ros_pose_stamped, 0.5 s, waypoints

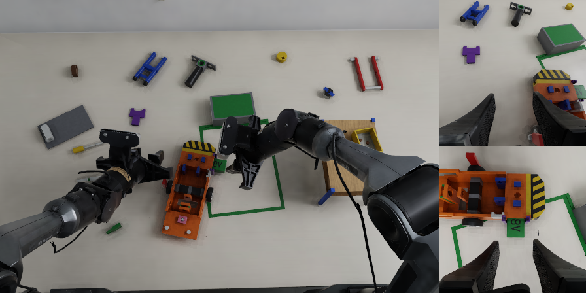R 316 -35 67, 8 48 -87, 99 -17 -1, 43. L 324 154 88, 68 -27 -69, -23 -96 15, 48. Camera 3 3 850, 41 -1 -91, -2 -100 0
right_pose: {position: {x: 0.3159, y: -0.0349, z: 0.0673}, orientation: {x: -0.740, y: -0.623, z: -0.192, w: 0.166}}
right_gripper: {position: 0.0433}
left_pose: {position: {x: 0.3241, y: 0.1537, z: 0.0883}, orientation: {x: 0.915, y: -0.077, z: 0.380, w: 0.114}}
left_gripper: {position: 0.0484}

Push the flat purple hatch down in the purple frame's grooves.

right_gripper: {position: 0.0435}
left_pose: {position: {x: 0.3831, y: 0.1916, z: 0.0767}, orientation: {x: 0.875, y: -0.055, z: 0.476, w: 0.066}}
left_gripper: {position: 0.0467}
